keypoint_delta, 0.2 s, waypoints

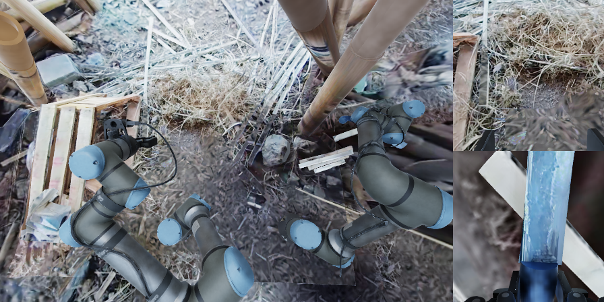R 740 1061 439, -7 98 20, -41 15 -90, 36. L -354 699 236, -1 86 51, 100 1 0, 87. Camera 1141, -4 97 25, 100 4 0

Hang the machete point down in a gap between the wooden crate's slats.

R515460462479480525506477594
